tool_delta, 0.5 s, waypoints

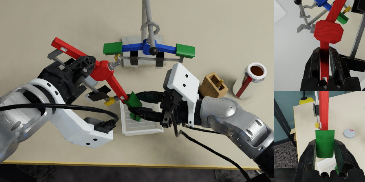R -2 506 236, -94 22 26, 29 11 95, 27. L -83 398 261, 40 45 80, -61 78 -14, 14. Camera 670, 0 89 46, 100 0 0

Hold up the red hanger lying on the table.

R499504504520503502473 L501499500500500500486
